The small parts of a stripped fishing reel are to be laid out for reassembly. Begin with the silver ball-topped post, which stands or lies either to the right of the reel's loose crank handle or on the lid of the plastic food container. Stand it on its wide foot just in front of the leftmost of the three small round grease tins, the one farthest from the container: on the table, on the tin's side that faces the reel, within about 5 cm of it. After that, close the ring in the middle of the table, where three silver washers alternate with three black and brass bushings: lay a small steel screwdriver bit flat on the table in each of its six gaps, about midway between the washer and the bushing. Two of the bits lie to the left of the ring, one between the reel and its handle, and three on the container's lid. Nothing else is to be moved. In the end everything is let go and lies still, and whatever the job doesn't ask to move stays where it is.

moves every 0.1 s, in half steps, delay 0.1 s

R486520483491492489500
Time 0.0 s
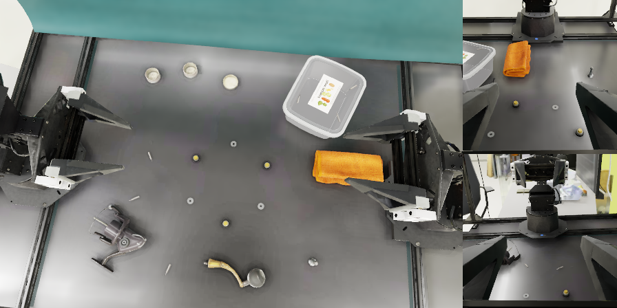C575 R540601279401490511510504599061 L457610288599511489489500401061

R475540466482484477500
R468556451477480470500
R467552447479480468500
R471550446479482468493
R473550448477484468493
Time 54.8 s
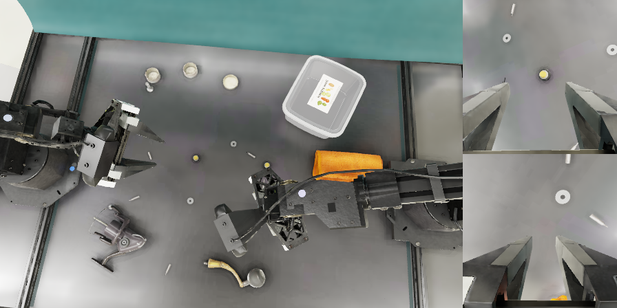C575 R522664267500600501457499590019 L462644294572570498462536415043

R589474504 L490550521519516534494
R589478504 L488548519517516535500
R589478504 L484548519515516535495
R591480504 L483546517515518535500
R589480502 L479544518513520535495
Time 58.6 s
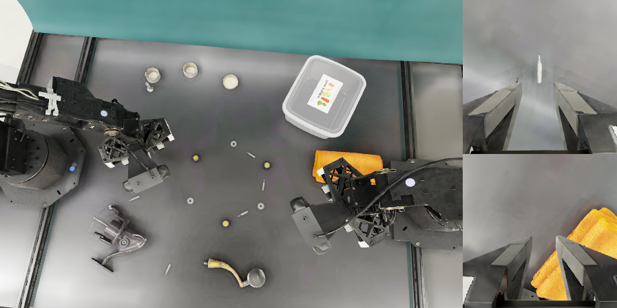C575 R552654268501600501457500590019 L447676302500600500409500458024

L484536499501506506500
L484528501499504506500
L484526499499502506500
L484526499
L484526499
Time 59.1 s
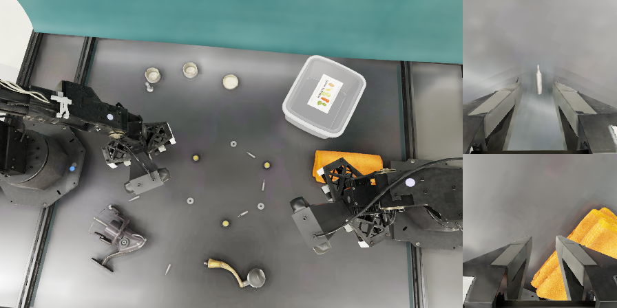C575 R552654268501600501457500590019 L447680303500600500408500461024

L484526499
L488520499500500504500
L494516501500500502500
L496514500
L492516501
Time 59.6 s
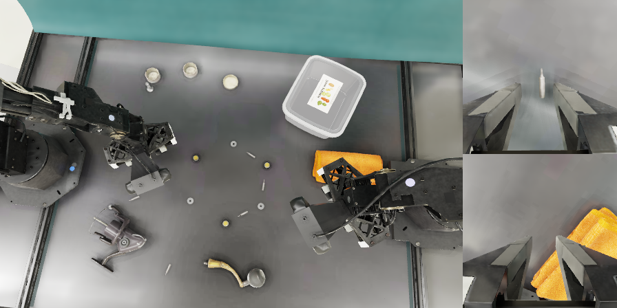C575 R552654268501600501457500590019 L448681303501600500408501461024

L492516499
L494516499
L492516501
L492516499
L492516499
L492516499
L492516501
L492516501
L490516499
L492516499
L492516499
L492516501
L490516499
L492516499
L492516501
L497504492500502502500
L499492486
L499498486
L497504490
L496508496
L494512497
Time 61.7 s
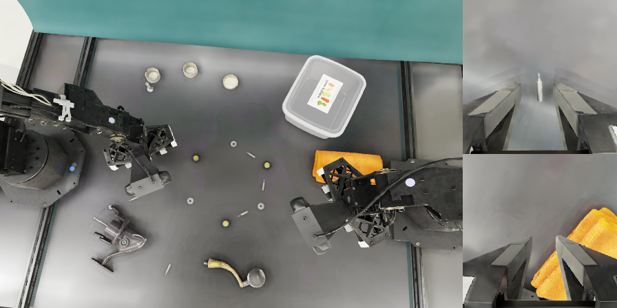C575 R552654268501600501457500590019 L448681301500600500407500462024

L492512499
L490512503500498504500
L488512501501498506477
L488510499499498506477
L490510499500498504489
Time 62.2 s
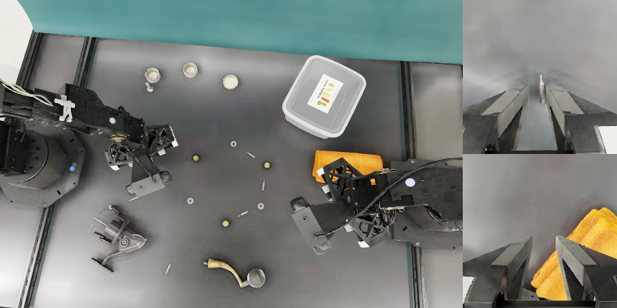C575 R552654268501600501457500590019 L448681302501600500408501462006

L500500500500500500500
hold
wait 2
L498490500500498502500
L494482501498496504500
L500464498
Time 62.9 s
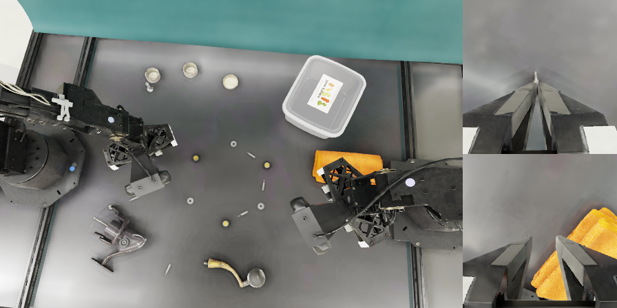C575 R552654268501600501457500590019 L448679302500600500408500462000

L506452495
L508464497
L504482498
L502496498
hold
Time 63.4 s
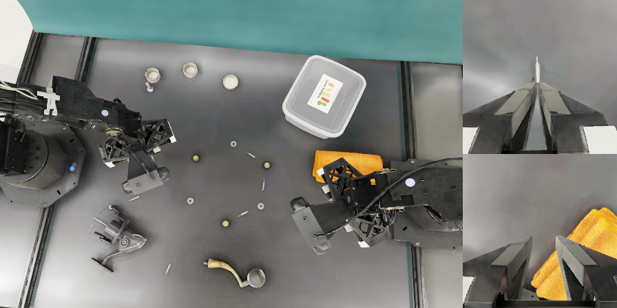C575 R552654268501600501457500590019 L448673301499600500408499461000

L502500496
hold
hold
hold
hold
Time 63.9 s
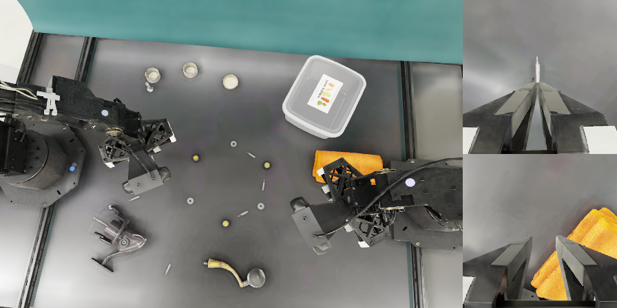C575 R552654268501600501457500590019 L449673301499600500408499460000

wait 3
L489522507500500504520
L477544512501502508520
L477552512501502508515
L477548512501502506500
L483538508
L484530505
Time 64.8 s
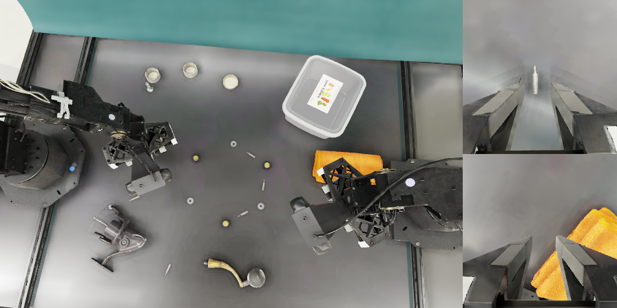C575 R552654268501600501457500590019 L448679302498600500408498461020

L484526505
L484524505
L482522504499500506500
L482520504499500506500
L490512503500502504500
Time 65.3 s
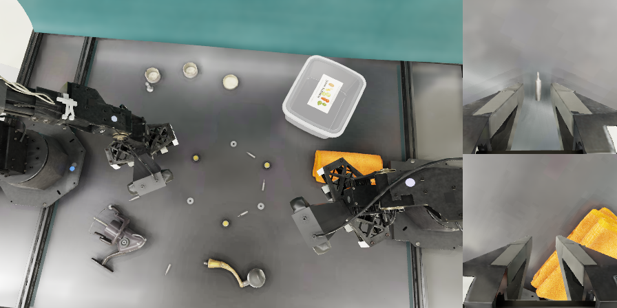C575 R552654268501600501457500590019 L448681302500600500408500461019

L500506500500504500500
L496508500500502502481
L496508500500502502481
L492508501500502502492
L490510501
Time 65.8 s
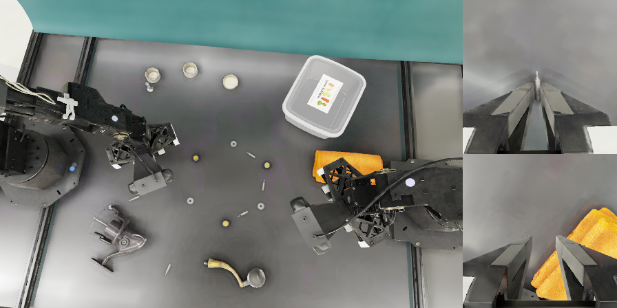C575 R552654268501600501457500590019 L449681302500600500408500461003

L492508501
L490508501
L492494501
L494478501
L500456498
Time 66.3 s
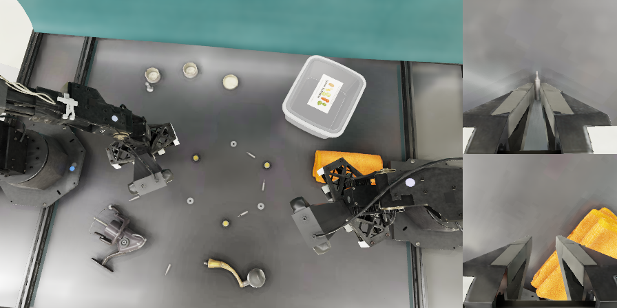C575 R552654268501600501457500590019 L449681302500600500408500462003

L510440497
L514454497
L510474497
L508486499
L508490499
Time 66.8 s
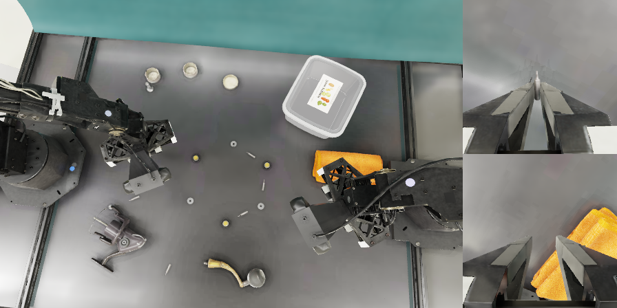C575 R552654268501600501457500590019 L448674302498600500407498462003

L508490501
L508490499
L506492501
L504496500
hold
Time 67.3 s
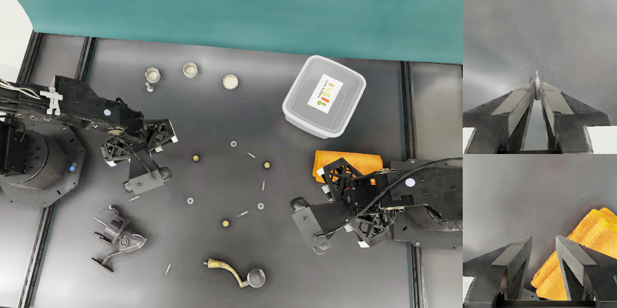C575 R552654268501600501457500590019 L449673302499600500407499462003

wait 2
L521500488500512502508
L542500476500522502500
L557502465500532502500
L561504465500536502500
L563506464500536500500
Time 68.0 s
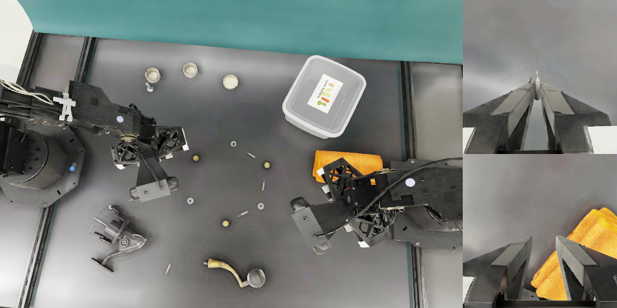C575 R552654268501600501457500590019 L458672297500600500403500477003

L563510464500536502500
L540508476500522502500
L532512481500520502500
L534516481500522500500
L536518481500522502500
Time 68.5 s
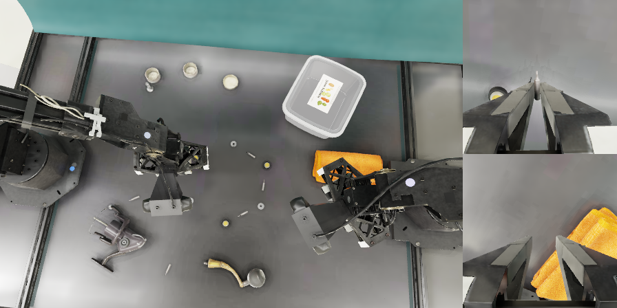C575 R552654268501600501457500590019 L468673292500600500400500495003

L523512486500516502500
L517514490500510500500
L515518493500510500500
L513520493500510500500
L511518493498508500500
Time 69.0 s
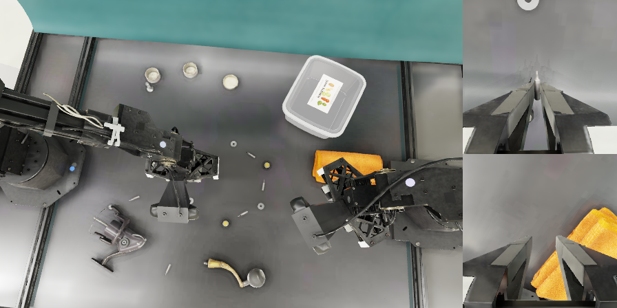C575 R552654268501600501457500590019 L473676289499600501400499505003

L511516493498508500500
L511516493500508500500
L511516493500506502500
L509512493
L504510498
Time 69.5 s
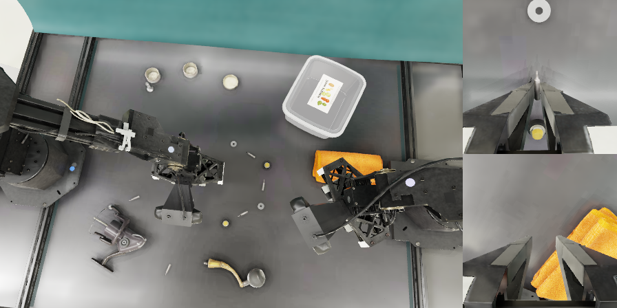C575 R552654268501600501457500590019 L475679288499600500400499509003

L502504500
L498504500
L498504500
L498504500
hold
hold
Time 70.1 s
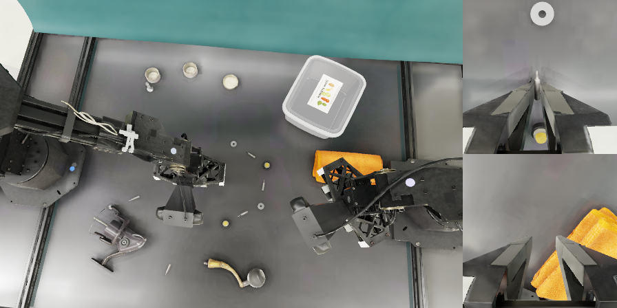C575 R552654268501600501457500590019 L475680287499600500401499510003

hold
L500506500
L500510500
L500510500500502498514
L498508500500502500511
L493488493500502500513
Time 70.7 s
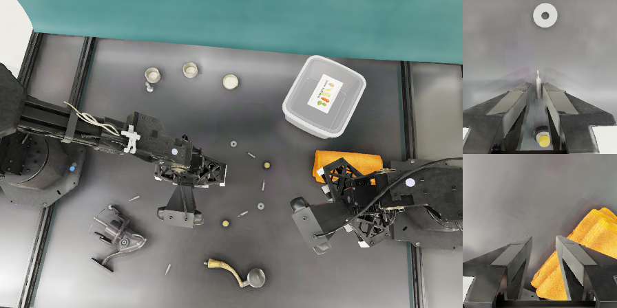C575 R552654268501600501457500590019 L476681287500600500401500511011

L489472485500502502506
L485458465500506502500
L486450449500508500500
L486458435500510498500
L486468429500510496500
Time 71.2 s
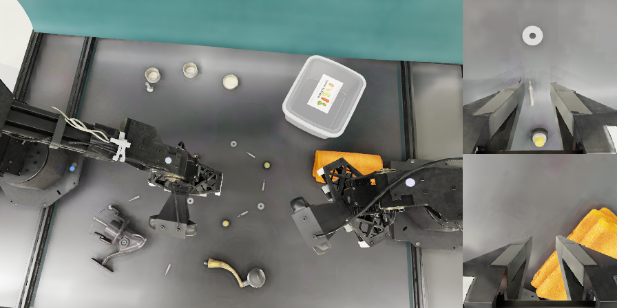C575 R552654268501600501457500590019 L473675280498600501401498517019

L486478427500510496500
L486482427500512496500
L486488427498512498500
L486490427498510498500
L486492427498510498500
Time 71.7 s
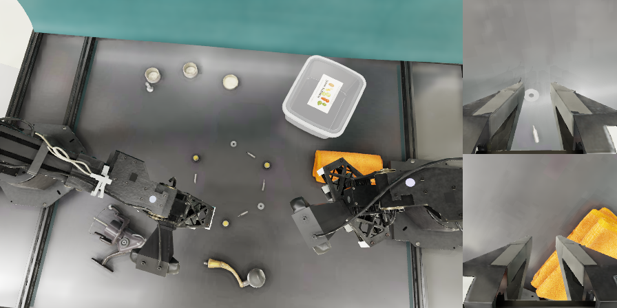C575 R552654268501600501457500590019 L470673265498600501403498526019

L483496425500510498500
L481498425500510498500
L483500425500510500500
L490500453500506500500
L490500457500504500500
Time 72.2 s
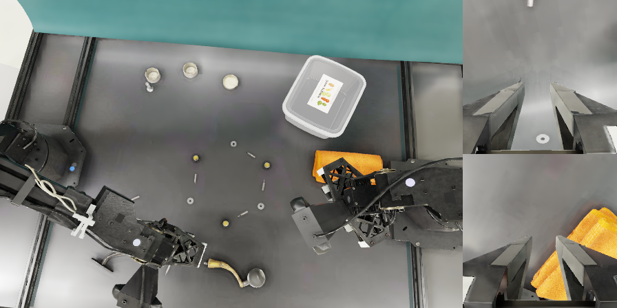C575 R552654268501600501457500590019 L466673249499600500406499535019

L491502461500504500500
L492502457500506500500
L493500468
L496502474
L496504480500500500500
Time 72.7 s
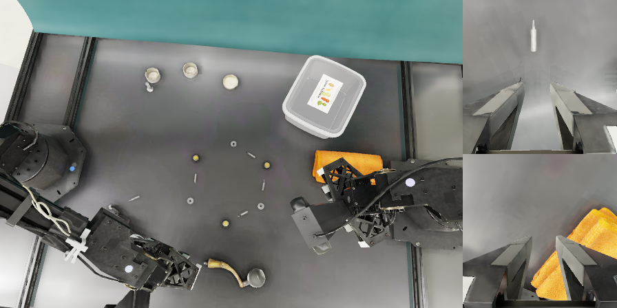C575 R552654268501600501457500590019 L464673241499600501408499539019

L498504480
L496502478500502498500
L496502480
L496504482500502500500
L498504482
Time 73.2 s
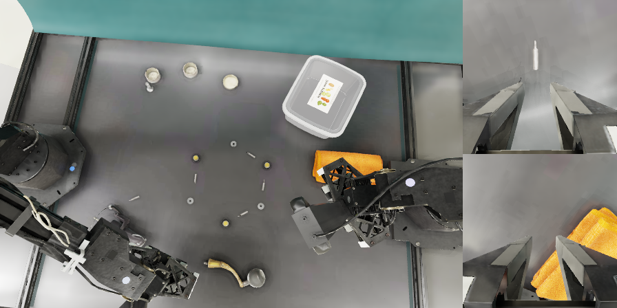C575 R552654268501600501457500590019 L462675238499600501409499541019

L499502486
L499500490
L501498494
hold
hold
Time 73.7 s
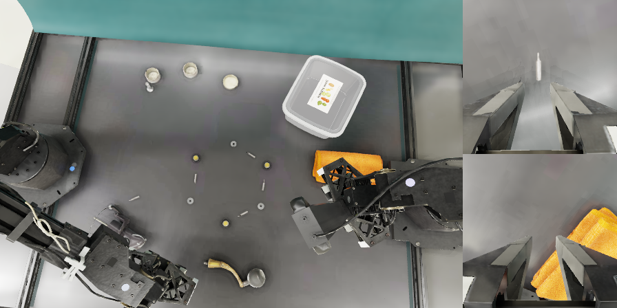C575 R552654268501600501457500590019 L462675235499600501409499542019

hold
hold
hold
hold
hold
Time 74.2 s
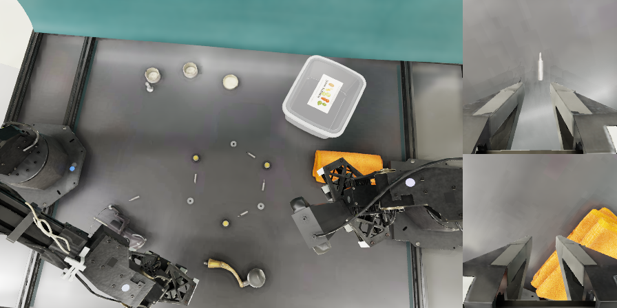C575 R552654268501600501457500590019 L462675235499600501409499541019

hold
L492516505
L485532507502498502500
L483538510
L483536508
L487530507
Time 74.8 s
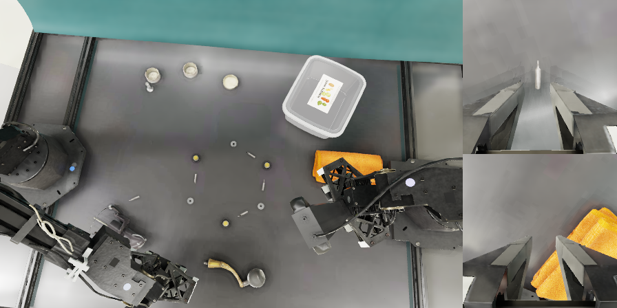C575 R552654268501600501457500590019 L462678235499600501408499540019

L489526507
L491522509
L491522507
L491522507
L489526509
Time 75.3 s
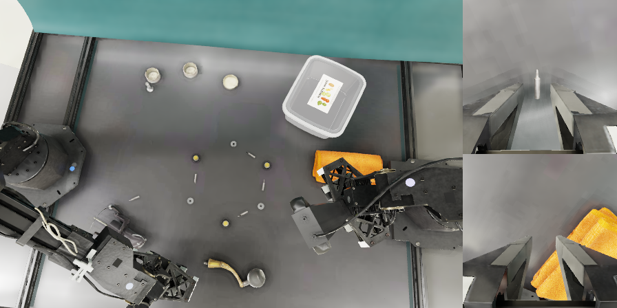C575 R552654268501600501457500590019 L462681235500600501408500540019

L494520505500500502500
L496518502
L496518504502500502480
L494518505502500502480
L495518506502500502491
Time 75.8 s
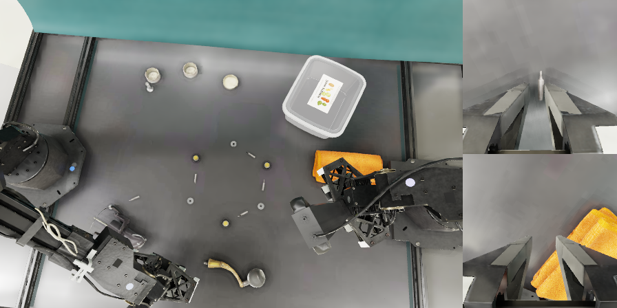C575 R552654268501600501457500590019 L462681234501600500408501540006

L495518506
L495516506
L493518507
L495498506
L497476506
L499460510
L507440509
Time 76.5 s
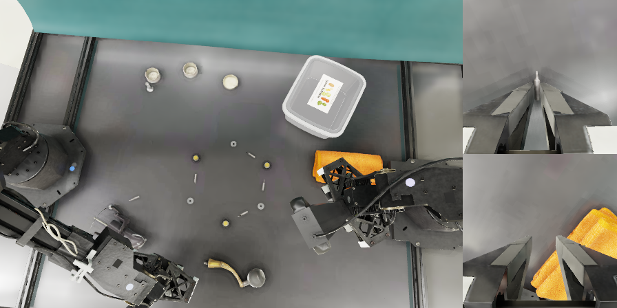C575 R552654268501600501457500590019 L461680235499600501408498540003

L509450507
L508470505
L508484505
L508486503
L508488505
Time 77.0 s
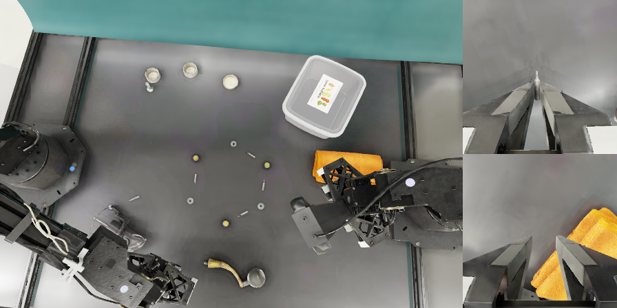C575 R552654268501600501457500590019 L461675235498600502408498540003

L508488503
L506490503
L502494502
L502496502
hold
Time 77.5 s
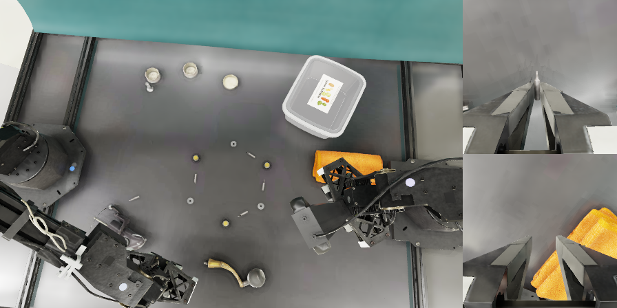C575 R552654268501600501457500590019 L462673236500600501408499540003

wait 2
L507500511500486500508
L514502525500470502500
L521500534500458502500
L523502536500456502500
L523500532500456500500
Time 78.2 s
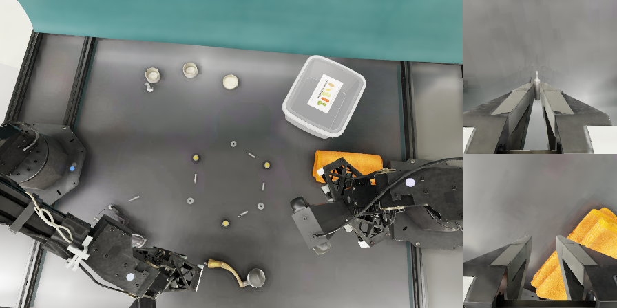C575 R552654268501600501457500590019 L466673241499600501402499521003

L521500530500456500500
L523500530500456500500
L523500532500456500500
L525500532500456500500
L523502534500456500500
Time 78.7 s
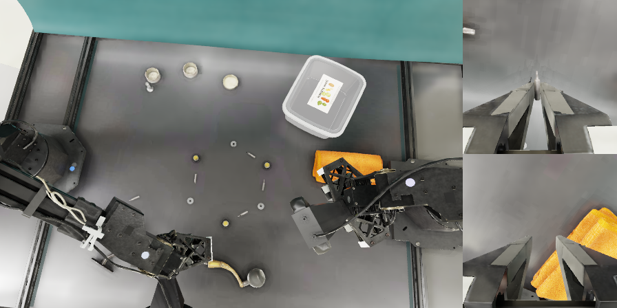C575 R552654268501600501457500590019 L470673247499600501400499491003

L523504532500456500500
L523506534500456500500
L523506532500458502500
L523510532500458502500
L521514532500456502500
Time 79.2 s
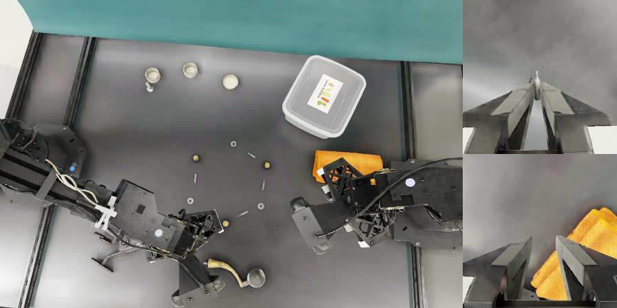C575 R552654268501600501457500590019 L475672254500600500409500459003

L521518534500456502500
L523520532500456502500
L521522532500456502500
L521526528500458502500
L518526525500462502500
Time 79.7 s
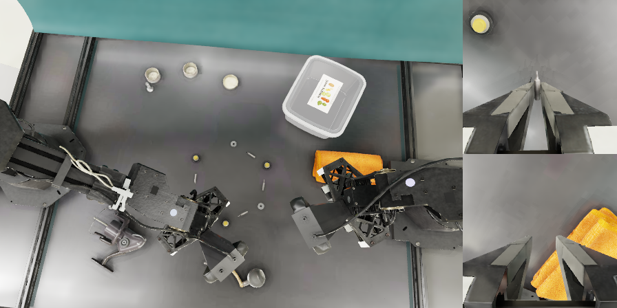C575 R552654268501600501457500590019 L480674262500600500430500429003

L514524519500470502500
L509526513500480502500
L509524507500486502500
L507526507500488502500
L507526507500486502500
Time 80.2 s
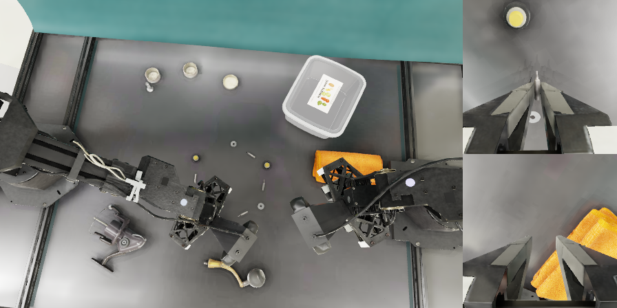C575 R552654268501600501457500590019 L483676266500600500440500420003

L505526508500488502500
L505524506500488502500
L503518506500492502500
L502514502
L502512500
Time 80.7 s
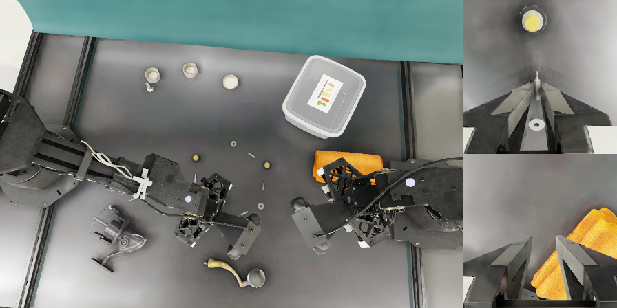C575 R552654268501600501457500590019 L484679267500600500446500416003

L500514500
L500512500
L498512500
L498508500
L500506500
hold
